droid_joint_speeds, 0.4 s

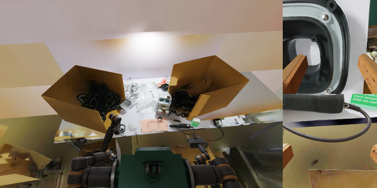R joints 76 -84 70 128 -18 -64 -158, 360 -431 50, 79 0 -61, 0 -100 0, 72. L joints -111 -103 117 -108 -3 129 57, 439 270 39, 1 -9 -100, -100 -1 -1, 45. Camera -108 50 1204, 66 -1 -75, -2 -100 -1

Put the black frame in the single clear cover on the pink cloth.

[0.00, 0.00, 0.00, 0.00, 0.00, 0.00, 0.00, 0.00, 0.05, 0.02, 0.00, 0.02, 0.01, -0.08, 0.01, 0.46]
